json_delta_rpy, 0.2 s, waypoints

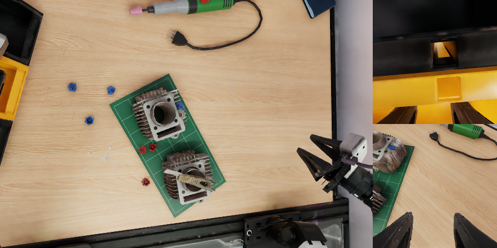R 255 -253 220, 60 48 -64, 63 -78 1, 41. L 407 398 35, 15 -6 -99, -35 -94 1, 32. Camera 306 207 714, 0 -33 -94, -2 -94 33

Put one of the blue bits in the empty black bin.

{"right": {"position": {"x": -0.3, "y": 0.0, "z": -0.3}, "grip": 0.45}, "left": {"position": {"x": 0.6, "y": -1.2, "z": 35.1}, "rotation": {"roll": -0.1, "pitch": -0.3, "yaw": -0.2}}}
